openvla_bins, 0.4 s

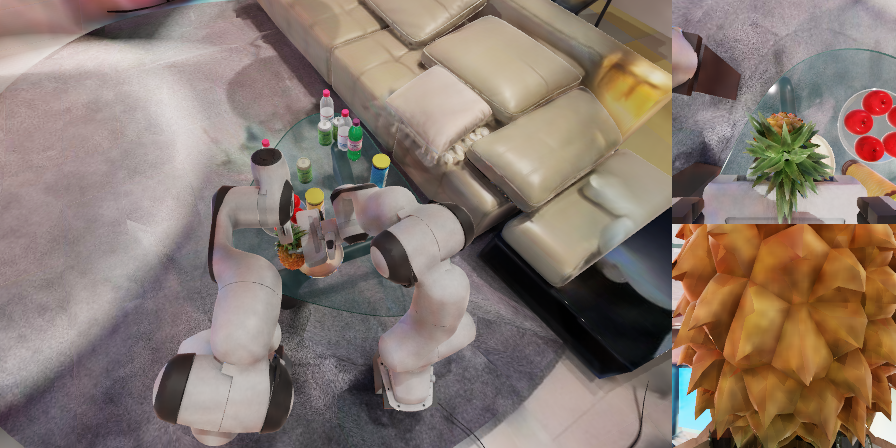R -151 60 1152, -97 23 -5, 23 84 -49, 46. L -154 -8 1028, 1 51 86, -23 -83 50, 78. Camera 1268, 0 -51 -86

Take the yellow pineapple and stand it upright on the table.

128 128 128 128 128 128 115 128 140 148 128 128 128 254
